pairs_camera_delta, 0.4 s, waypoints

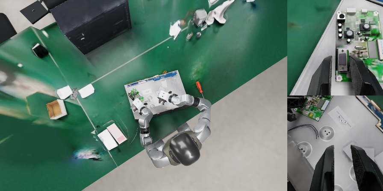R 106 4 1250, -64 -19 74, 37 -92 9, 20. L -56 47 1306, -47 -42 77, 74 -66 9, 21. Camera 1338, 0 -10 -100

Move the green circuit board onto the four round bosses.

R: position x=-33 y=+8 z=+5 rotation rx=+0.0 ry=+1.2 rz=+6.0 grip=-1 | L: position x=-23 y=+8 z=-38 rotation rx=+0.9 ry=+1.2 rz=+7.6 grip=-1
